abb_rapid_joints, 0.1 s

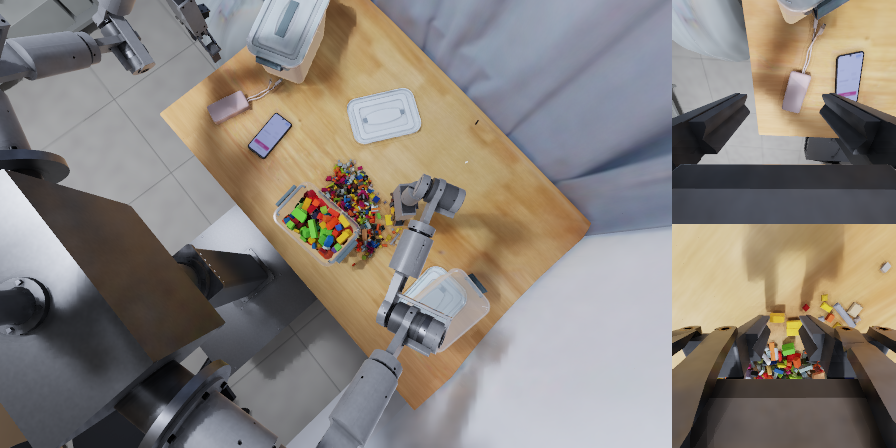R joints 149 -84 -108 -41 26 94 63, 536 -216 43, 0 0 -100, -61 -79 0, 34. L joints 50 67 -82 -110 -48 139 -50, 396 491 261, -1 4 -100, 2 -100 -4, 74. Camera 263 -215 1100, 9 9 -99, 75 -66 1
T_ROB_R: MoveAbsJ [148.8,-83.7,-107.8,-40.5,26.1,93.8,63.1], vmax, fine, tool0;
T_ROB_R: g_MoveTo 34.2;
T_ROB_L: MoveAbsJ [49.9,67.0,-82.4,-110.1,-47.6,139.3,-50.0], vmax, fine, tool0;
T_ROB_L: g_MoveTo 74.2;

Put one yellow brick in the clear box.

T_ROB_R: MoveAbsJ [150.3,-84.6,-107.9,-35.7,25.8,90.9,62.8], vmax, fine, tool0;
T_ROB_R: g_MoveTo 36.6;
